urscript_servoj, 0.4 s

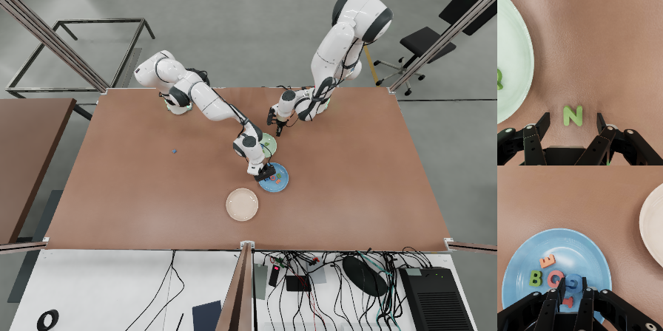R joints 50 65 -3 -59 5 149 24, 583 132 38, 28 31 -91, 41 -89 -18, 29. L joints -19 9 -30 -160 23 167 34, 222 233 14, 0 1 -100, -97 24 0, 75. Camera 854 30 1051, -33 -1 -94, 0 100 -1
servoj([0.8772, 1.1430, -0.0558, -1.0296, 0.0808, 2.6062, 0.4153]) # right
rq_move(170) # right
servoj([-0.3242, 0.1573, -0.5201, -2.7934, 0.3934, 2.9098, 0.5953]) # left
rq_move(40) # left

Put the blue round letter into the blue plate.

servoj([0.8728, 1.1271, -0.0497, -1.0539, 0.0829, 2.6096, 0.4104]) # right
rq_move(255) # right
